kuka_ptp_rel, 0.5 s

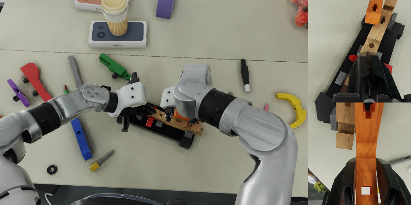R joints -102 -30 100 16 23 65 70, 313 -106 84, -1 -25 -97, 100 -4 0, 20. L joints -67 56 -79 11 -58 1 -36, 313 21 69, 16 -82 -55, -98 -18 -1, 0. Camera 62 -18 683, 41 6 -91, 14 -99 0

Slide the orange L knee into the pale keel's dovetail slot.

R: PTP_REL {A1 0.18, A2 0.67, A3 -0.95, A4 0.07, A5 1.09, A6 3.86, A7 -0.37}
R: GRIP(7.9)
